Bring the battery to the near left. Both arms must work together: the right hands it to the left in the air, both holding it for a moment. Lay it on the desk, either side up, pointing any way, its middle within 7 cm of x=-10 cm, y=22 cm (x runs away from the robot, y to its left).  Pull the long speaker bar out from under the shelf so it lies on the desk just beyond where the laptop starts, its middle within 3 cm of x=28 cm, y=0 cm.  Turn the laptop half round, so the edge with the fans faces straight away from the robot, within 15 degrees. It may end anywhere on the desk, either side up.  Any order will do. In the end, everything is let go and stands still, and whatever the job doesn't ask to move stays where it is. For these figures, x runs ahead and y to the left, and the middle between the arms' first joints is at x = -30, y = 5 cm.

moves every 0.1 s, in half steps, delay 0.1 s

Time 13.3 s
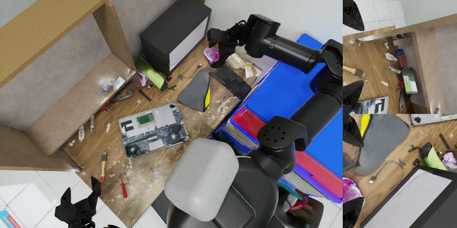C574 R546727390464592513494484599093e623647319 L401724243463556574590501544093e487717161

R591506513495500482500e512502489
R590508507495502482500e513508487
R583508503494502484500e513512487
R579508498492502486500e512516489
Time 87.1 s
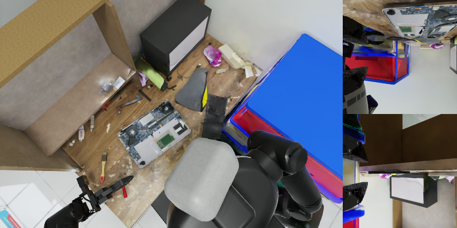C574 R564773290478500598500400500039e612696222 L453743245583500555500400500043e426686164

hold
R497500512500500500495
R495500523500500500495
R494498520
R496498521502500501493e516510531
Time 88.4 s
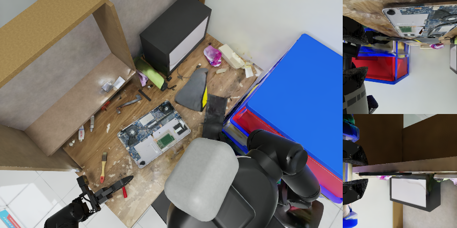C574 R562774302479501598499400500025e615700231 L453743245583500555500400500043e426686164

R493498512500498500489
R497500512500498500489
R495496511502500501484
R497498505500500500489
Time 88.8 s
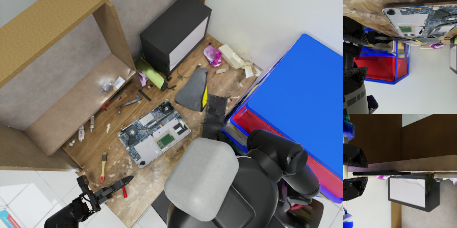C574 R561774305478500597500400500015e616701233 L453743245583500555500400500043e426686164

R499498502500500500494
hold
hold
hold
R502502501500500500490
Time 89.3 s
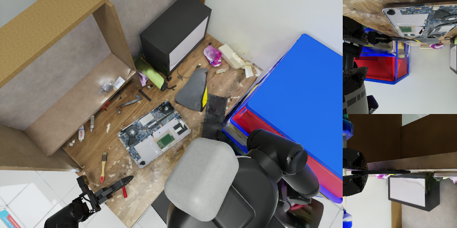C574 R560773305478500598500400500006e616701234 L453743245583500555500400500043e426686164

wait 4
R500500500
hold
R500490500e511496512
R500482500e517492511
R496458500
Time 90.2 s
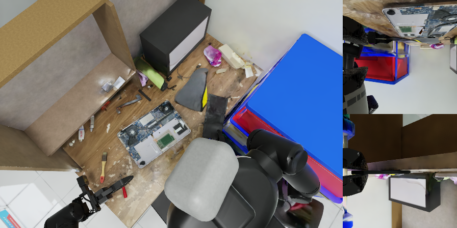C574 R561773305478501598499400501006e617700234 L453743245583500555500400500043e426686164

R494436498
R494436498
R496450500
R496470500
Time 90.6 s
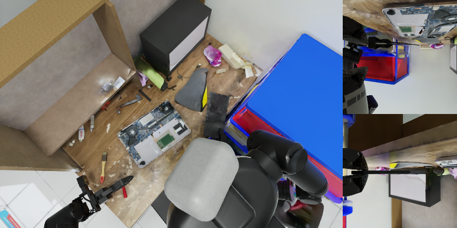C574 R561764305478501598499400501006e621696234 L453743245583500555500400500043e426686164

R496484500
R496490500
R496490500
R496490500
R496490500
R496492500
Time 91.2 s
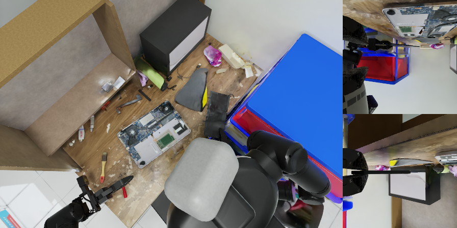C574 R561762305478501598499400501006e622695234 L453743245583500555500400500043e426686164

R498494499
hold
hold
hold
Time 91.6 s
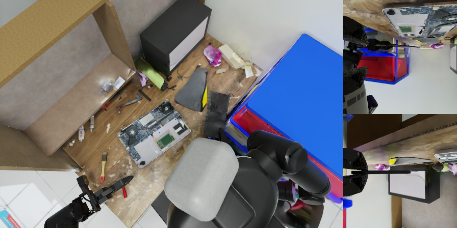C574 R561761305478500598500400500006e623695234 L453743245583500555500400500043e426686164

hold
R496496502501498503495e502498501
R488486504503494507495e504494498
R476470508507490511495e504490493
R463454510509484515495e506486490
R451442507511478516495e507482485
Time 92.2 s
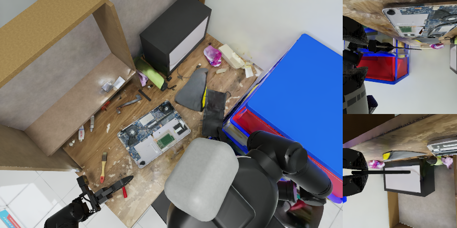C574 R556756306472495596507400497006e623693233 L453743245583500555500400500043e426686164

R444434498513472517495e509478482
R438430487514466516495e510476480
R433432472514460511495e510472480
R427438454512454507495e510470480
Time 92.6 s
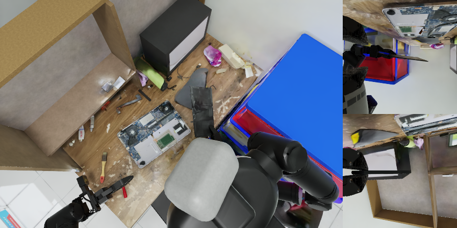C574 R542742303451481585521403490006e625689230 L453743245583500555500400500043e426686164

R429450436509450501495e513468480
R435466419509448494495e512466481
R445486404506446487495e510466480
R459506396503448483495e509466482
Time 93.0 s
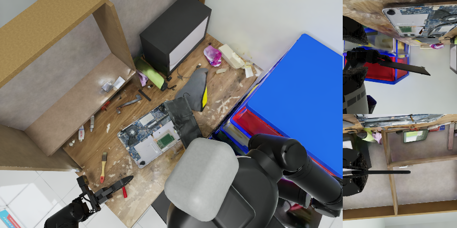C574 R525732287422476557524403493006e628682226 L453743245583500555500400500043e426686164

R476522395502452478495e508468484
R490534399499456476495e507470485
R504538411498462477495e506474487
R513538428499470478495e504478490
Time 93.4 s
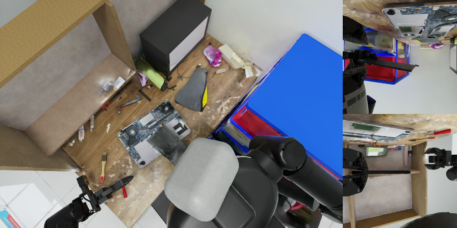C574 R520738264404490525510401499006e629676223 L453743245583500555500400500043e426686164

R514532447499478483495e503484492
R511518471499488490495e500490496
R504506493e501496498
hold
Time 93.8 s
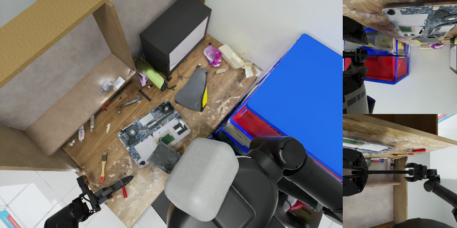C574 R523743254401500510500400499006e630673222 L453743245583500555500400500043e426686164

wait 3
L520500513
L539500525
L556498531501502498495
L562498532501502498495
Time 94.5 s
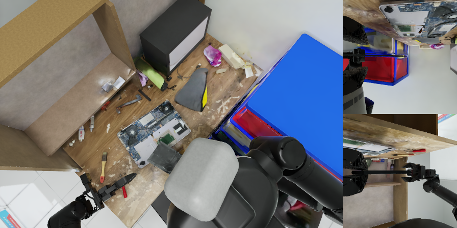C574 R522743254401500511500400500006e630673222 L457743249583501555501400500042e427688164

L564496533
L540498518
L533498516500500500493
L534500521500500500494
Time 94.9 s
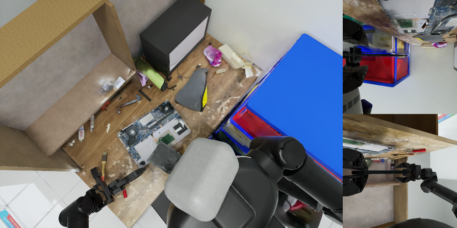C574 R522743254401500511500400500006e630673222 L467743255584500555500400500037e429691165

L537498521501502498495e517522503
L530498516
L515498510
L513498506500500500492
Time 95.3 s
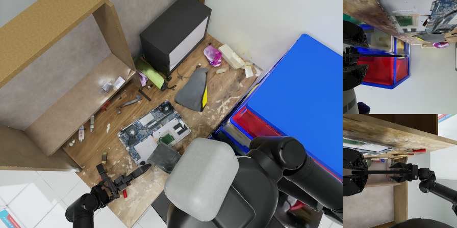C574 R522743254401500511500400500006e630673222 L473743259584500554500400500032e431694165

L515500507500500500492
L516498508501500498494
L515500507
L513500506
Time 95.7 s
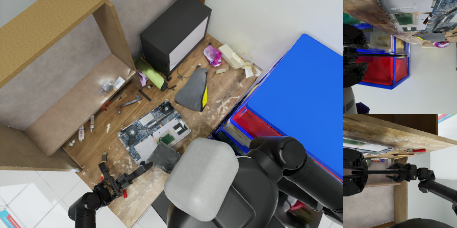C574 R522743254401500511500400500006e630673222 L476743260584500555500400500025e432695166

L513500506
L510498506500500500486
L508498505500500500486
L506498502500500500480
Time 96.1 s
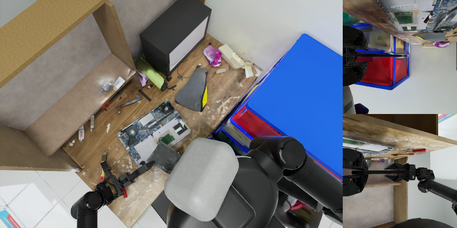C574 R522743254401500511500400500006e630673222 L478743262584500555500400500018e433696166

L503500499500500500486
L501498498500500500494
L501500498500500500495
L501500498500500500495
L501500498500500500495
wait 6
R500500500500500500514
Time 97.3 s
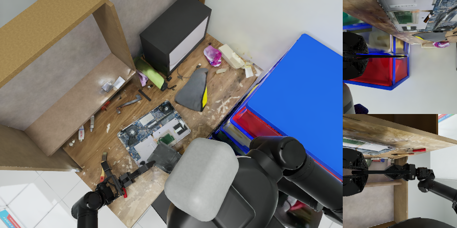C574 R522743254401500511500400500006e630673222 L478743262584500555501400500006e433696166

hold
hold
R500500500500500500493
R500500500500500500490
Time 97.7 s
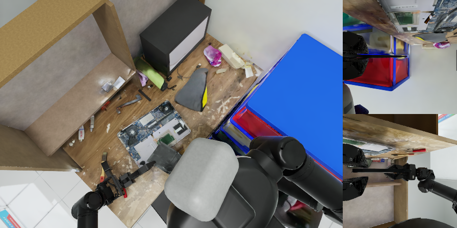C574 R522743254401500511500400500016e630673222 L478744261584501555501400500006e433696166

R500500500500500500493
hold
hold
hold
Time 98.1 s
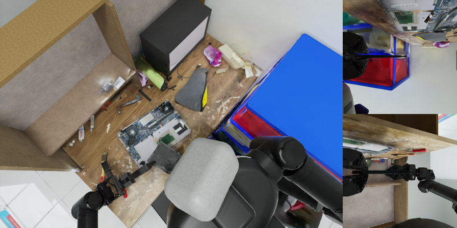C574 R522743254401500511500400500006e630673222 L478743261584500555501400500006e433696166

hold
R500500500500500500511
R500500500500500500511
R500500500500500500508
hold
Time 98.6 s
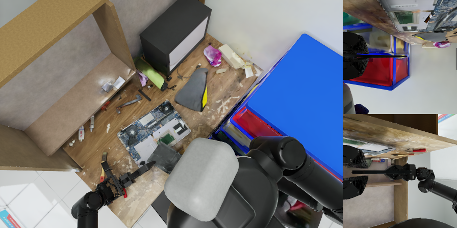C574 R522743254401500511500400500014e630673222 L478743261584500555501400500006e433696166

hold
hold
hold
R510500499500504500511
R517500499500508500511
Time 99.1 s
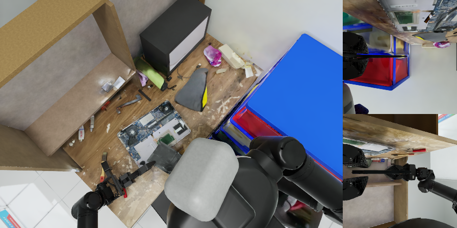C574 R523743254401500511500400499017e630673222 L478743261584500555501400500006e433696166

R524504496498508499510e516482512
R525504494498510499506e520482520
R524504489498508499500
R521502490497506501500
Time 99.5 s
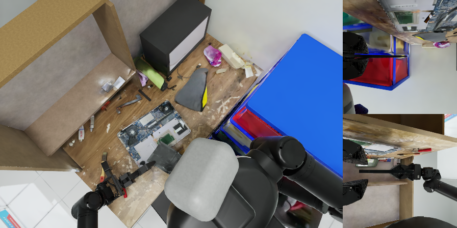C574 R527743254402500518500400499028e632670223 L478743262584500555501400500006e433696166

R519502496498506499500
R517502496498508499500e513490513
R515502498498508499500e516492520
R514504490
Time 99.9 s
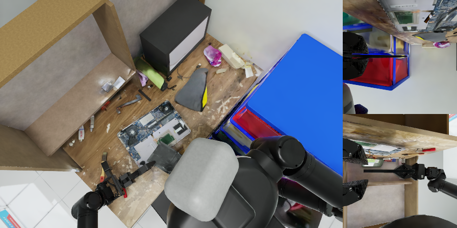C574 R530743254403500524500400499029e633667223 L478743262584500555501400500006e433696166

R513502494498504499500
R512502496
R507502497e509498513
R508502498500504500500e511500516
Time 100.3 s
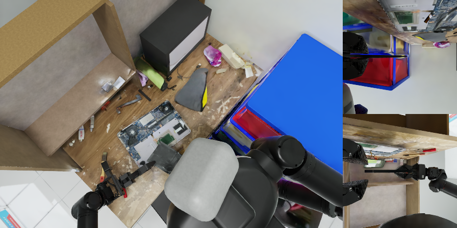C574 R533743253403500526500400500029e634666224 L478743262584501555501400500006e433696166

R509502496
R509502494498504499500
R511502498
R512502496498504499500
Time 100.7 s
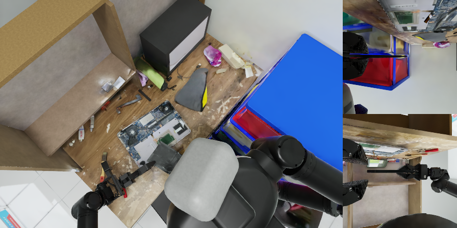C574 R534743253404500529500400500029e635666225 L478743262584501555501400500006e433696166

R513502499500504500500
R511502498500504500500e505500510
R510502499498504499500e509500513
R508502495497504501500
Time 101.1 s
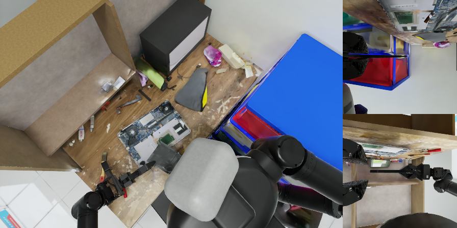C574 R536743253405500532500400499029e635665225 L478743262584501555501400500006e433696166

R507502497
R504504498
hold
hold
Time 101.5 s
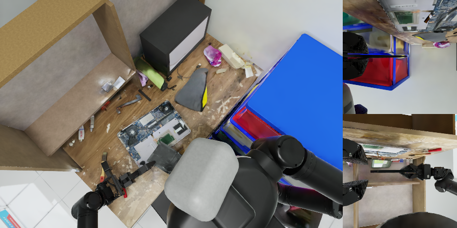C574 R537743253406500533500400500029e635665225 L478743262584501555501400500006e433696165

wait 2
L492502486500494500495
L487506473500488500495
L479512447498482499495
L475512435499476497495
L477514436497478498495
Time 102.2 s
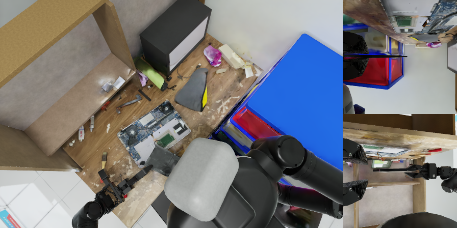C574 R537743253406500533500400500029e635665225 L474744256577500564501400499006e434692157

L480514435497478498495
L475512435498476499495
L477516431497476501495
L480514431498474499495
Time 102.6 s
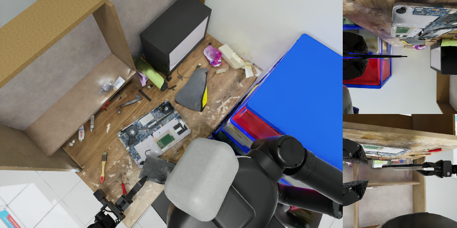C574 R537743253406500533500400500029e635665225 L468747244564500577501400499006e435682144

L481516429497472498495e516456456
L492516445497480498495e515472469
L499512457499476497495
L500512462501470498495
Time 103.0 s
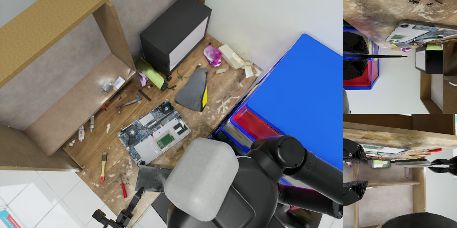C574 R537743253406500533500400500029e635665225 L463750233548500588501400500006e438675136

L512520455497468498495
L511516460498464496495
L513514461499464497495
L515516462499464497495
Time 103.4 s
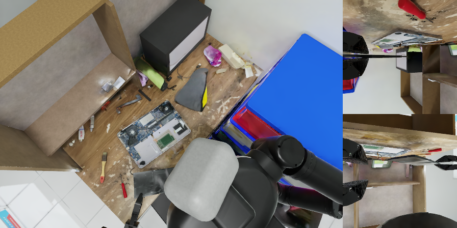C574 R537743253406500533500400500029e635665225 L463753225524500597501400500006e444673131

L514516464499462497495
L514516464500462496495e583516462
L512514463500462496495e590518467
L504516464500460500495
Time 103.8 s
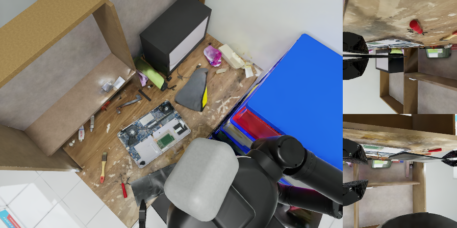C574 R537743253406500533500400500029e635665225 L464757218497500600500400500006e458676124

L504516464500462500495
L508516465501462498495
L509518463501462498495
L511518464499462497495
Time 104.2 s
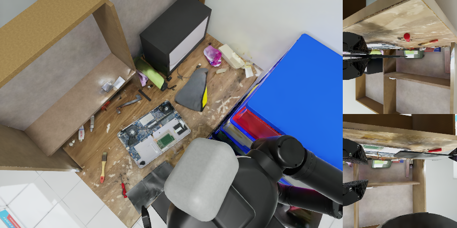C574 R537743253406500533500400500029e635665225 L464760211469500595501400500006e475680121

L508518465498462499495
L508516465500464500495
L509518468501468498495
L508522472501470498495e574516518
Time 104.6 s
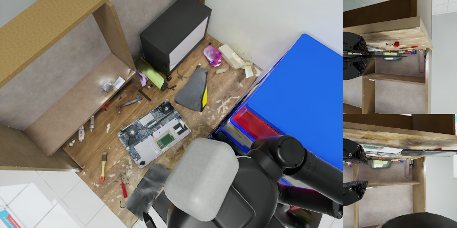C574 R537743253406500533500400500029e635665225 L464764204444500583500400500006e491683122

L505530484500482500495e554524523
L503536492500492500495
L497532498
L499526502
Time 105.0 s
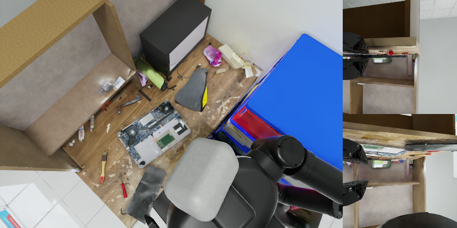C574 R537743253406500533500400500029e635665225 L465770200435501576499400501006e500688126

L502516504
L502510504
L503502502502500501514
hold
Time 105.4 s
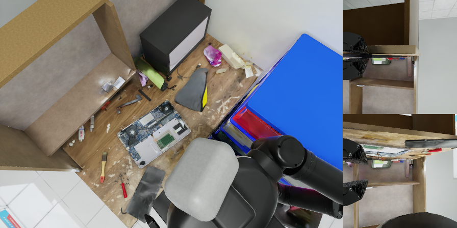C574 R537743253406500533500400500029e635665225 L465774200435500576500400500007e501691128

hold
L502502501500502500494
L502502501500502500491
L502500501498500499493
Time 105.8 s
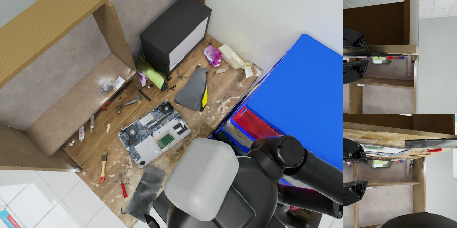C574 R537743253406500533500400500029e635665225 L465773200435500576500400500013e501691128

hold
hold
hold
hold
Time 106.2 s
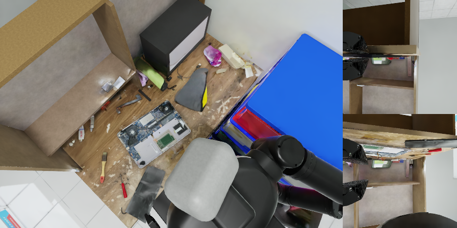C574 R537743253406500533500400500029e635665225 L465774201435500576500400500007e501691128

L501500498500500500511
L501500498500500500511
L500500500500500500509
hold
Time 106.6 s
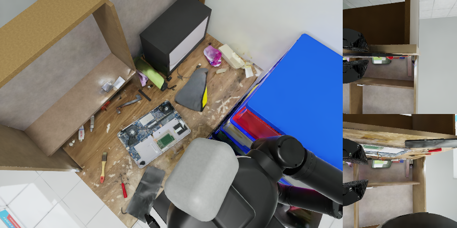C574 R537743253406500533500400500029e635665225 L465773201435500576500400500016e501691128

hold
hold
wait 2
L504502493500500500510
L510502488500500500510
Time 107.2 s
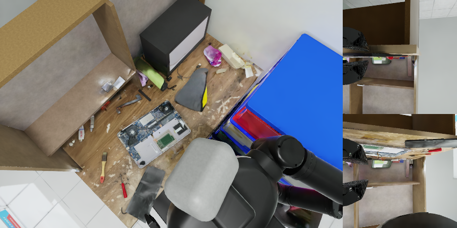C574 R537743253406500533500400500029e635665225 L465773200435500576500400500019e501691128

L525500471500500500514
L533500462500500500510
L526504469499500497506
L518496478499500497508
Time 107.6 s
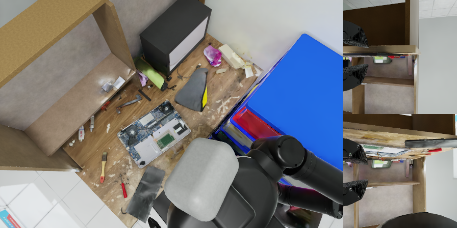C574 R537743253406500533500400500029e635665225 L470773195435500576500400500033e502690128

L517486480500500500506
L517486480
L513488487
L509490489e514490497
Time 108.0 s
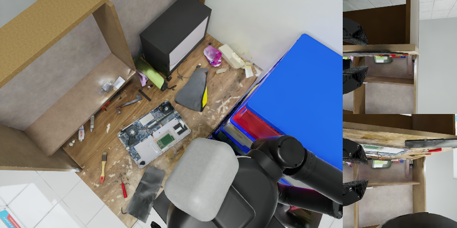C574 R537743253406500533500400500029e635665225 L473771191435500576500400500039e504687126

L504494493e513492499
L505490489
L507482488
L505486492
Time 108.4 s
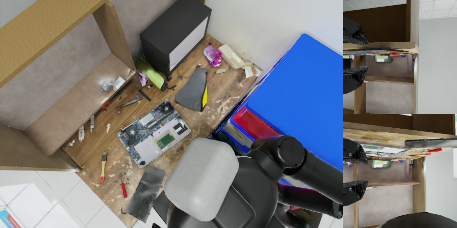C574 R537743253406500533500400500029e635665225 L475769189435500576500400500039e505685126

L499494497
hold
hold
hold
